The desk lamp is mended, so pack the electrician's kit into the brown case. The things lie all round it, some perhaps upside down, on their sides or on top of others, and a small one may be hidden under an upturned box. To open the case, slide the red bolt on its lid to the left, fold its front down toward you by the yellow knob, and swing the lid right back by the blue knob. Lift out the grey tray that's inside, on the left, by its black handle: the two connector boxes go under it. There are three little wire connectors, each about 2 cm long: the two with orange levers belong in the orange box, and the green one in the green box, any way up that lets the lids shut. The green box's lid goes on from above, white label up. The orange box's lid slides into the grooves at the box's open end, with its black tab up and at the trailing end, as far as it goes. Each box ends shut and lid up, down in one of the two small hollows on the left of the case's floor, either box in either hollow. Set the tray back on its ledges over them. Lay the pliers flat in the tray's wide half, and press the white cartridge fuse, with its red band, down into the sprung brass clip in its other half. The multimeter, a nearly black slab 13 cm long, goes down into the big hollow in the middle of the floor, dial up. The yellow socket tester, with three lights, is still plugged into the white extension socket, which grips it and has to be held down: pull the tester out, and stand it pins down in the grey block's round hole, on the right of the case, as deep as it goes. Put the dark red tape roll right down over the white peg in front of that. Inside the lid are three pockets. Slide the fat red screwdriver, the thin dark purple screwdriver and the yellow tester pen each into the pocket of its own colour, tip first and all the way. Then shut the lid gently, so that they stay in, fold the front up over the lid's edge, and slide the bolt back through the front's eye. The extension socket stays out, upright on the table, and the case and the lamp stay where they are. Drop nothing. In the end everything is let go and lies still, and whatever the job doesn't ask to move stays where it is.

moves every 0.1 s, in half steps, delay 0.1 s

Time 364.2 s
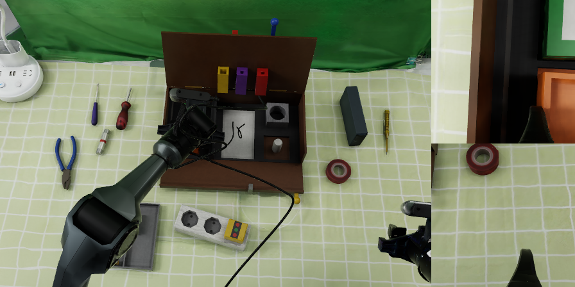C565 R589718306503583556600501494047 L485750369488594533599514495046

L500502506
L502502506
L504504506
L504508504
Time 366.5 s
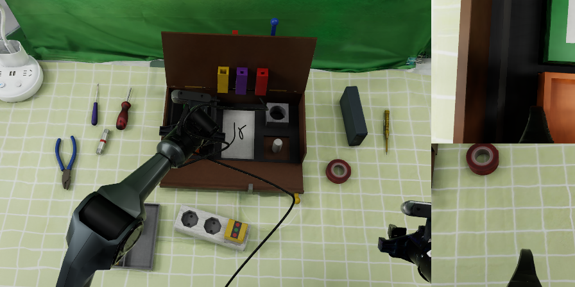C565 R589718306503583556600501494047 L485752371487594533599515496046

L504498504
L504498504
L504498504
L504498504
L504498504
L504498504
L504498502
L504498504
L504498504
L502498502
L502498502
L504498502502500498514
L502498502502500498513
L500500498500500500507
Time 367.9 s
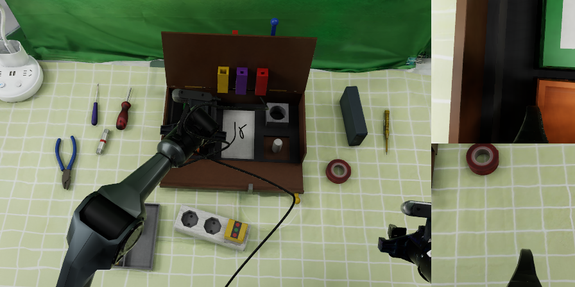C565 R589718306503583556600501494047 L486752372490593535599513496053

L487506487494498504500
L487506485494498504500
L489506487494498504500
L483492485494498504500
L481478485496498502500
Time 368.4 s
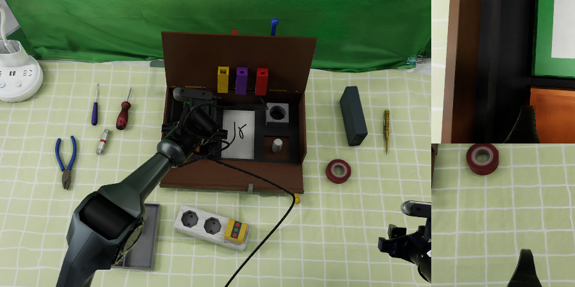C565 R589718306503583556600501494047 L487752373490593536599512496057

L485456481
L491440476
L493440474
L495446476
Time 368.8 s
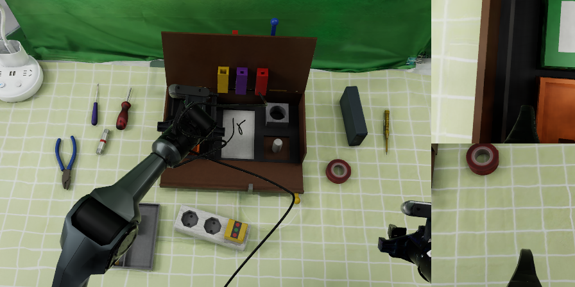C565 R589718306503583556600501494047 L484743370489593536599513498057

L501466484
L505482490
L508490494
L506492496
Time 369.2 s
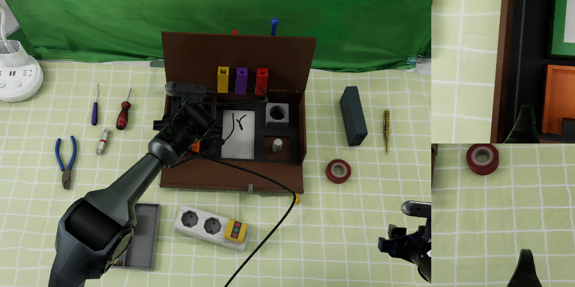C565 R589718306503583556600501494047 L484740368488593535599513498057

L506492496
L506492496
L506494498
L504496500
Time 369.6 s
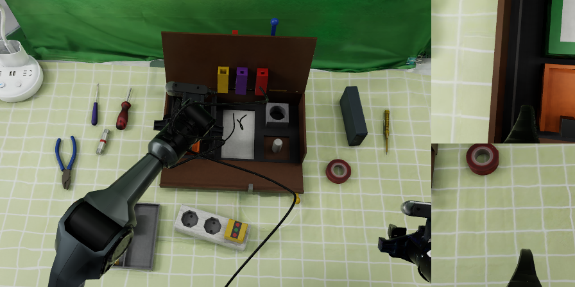C565 R589718306503583556600501494047 L484739368489593535599513497057

hold
hold
hold
hold
hold
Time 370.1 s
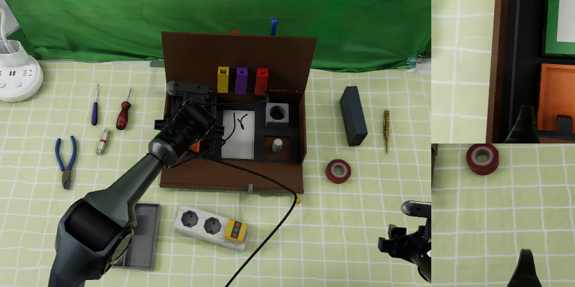C565 R589718306503583556600501494047 L484739368489593535599513496057

hold
hold
hold
L489484483500500500494
L480468467502500498494
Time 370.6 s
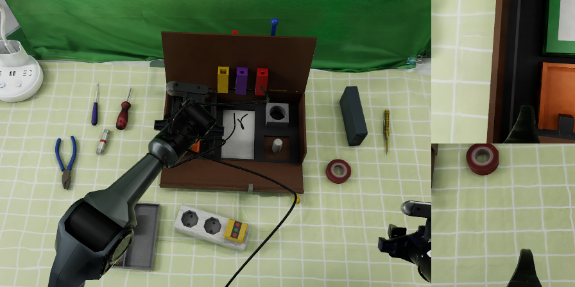C565 R589718306503583556600501494047 L484738368489593535599513497056

L467466446502500498488
L462472434504502496488
L460482430504502496488
L475492455504500496490
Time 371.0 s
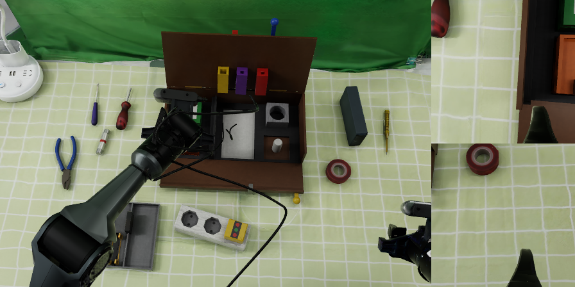C565 R589718306503583556600501494047 L478731357491593536599511495038

L473500455506500496494
L467506446506500496500
L458508432506500494500
L469506452506500496500
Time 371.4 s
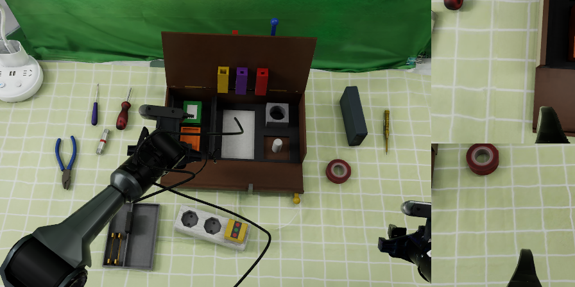C565 R589718306503583556600501494047 L473730349493593537600509496033

L469506454508500496500
L465506446508502496500
L456508434508502496500
L467508452506502498500
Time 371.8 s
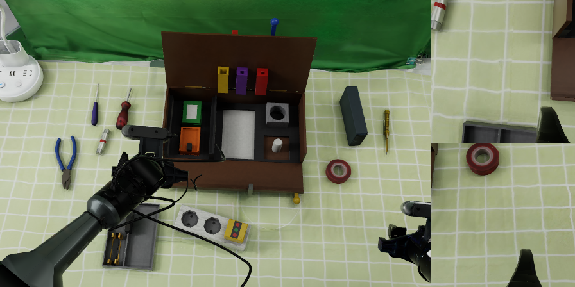C565 R589718306503583556600501494047 L467730339496592539600506496033

L469512452506500498500
L465516444506502496500
L458520432506502496500
L469516452
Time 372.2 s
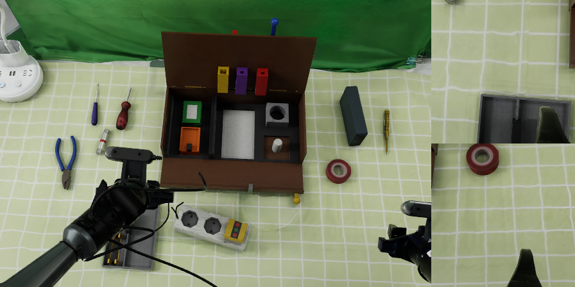C565 R589718306503583556600501494047 L460731327499591542600504495033

L474524459504500498500
L476532463506500498500
L476536461
L478532467504502498500
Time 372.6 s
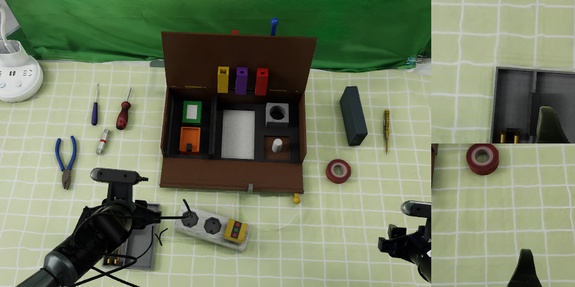C565 R589718306503583556600501494047 L456734321500590543600502496033

L485524477
L491522484
L491522488
L491522490
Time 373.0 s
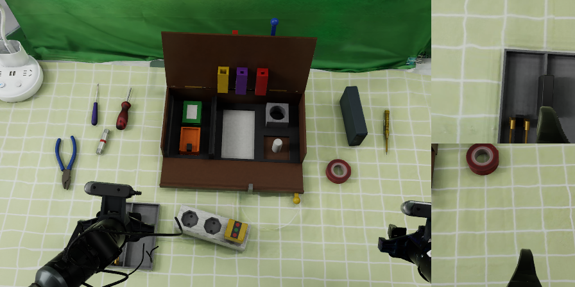C565 R589718306503583556600501494047 L454737316501590544600501495033

L491522490502500498500
L493522490
L493522490
L492520492
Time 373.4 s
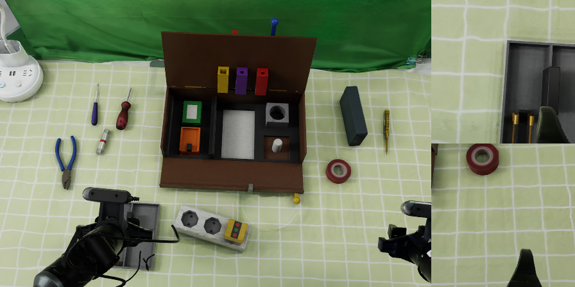C565 R589718306503583556600501494047 L453740315502589545600500495033

L494516494
L496510496
L496508498
L498508498
